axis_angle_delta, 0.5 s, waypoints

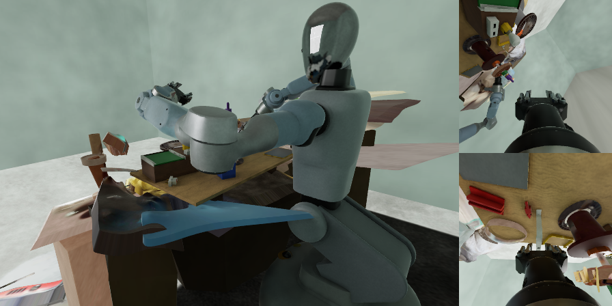R 568 -206 726, 70 12 -71, -18 98 0, 43. L 509 215 998, 51 -85 11, 62 46 64, 51. Camera -327 901 1052, 63 -72 -29, -75 -66 -1

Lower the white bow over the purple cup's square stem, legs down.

right position: 0.7 0.1 -0.5; rotation: -0.02 -0.81 -0.59 0.1; gripper: 3.9
left position: 0.0 0.0 0.0; gripper: 5.1
